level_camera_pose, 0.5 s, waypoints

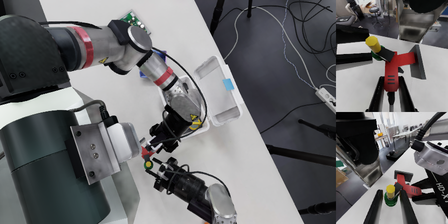R -56 740 -85, -84 34 43, 51 21 84, 33. L -46 793 -17, -52 62 -58, -70 8 71, 26. Camera 918, 0 99 15, 100 0 0
R486685229416534543551521584033 L489698246448562442430508571026

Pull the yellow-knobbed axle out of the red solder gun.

R483686230416533542551521584032 L489698246448562442430508571000
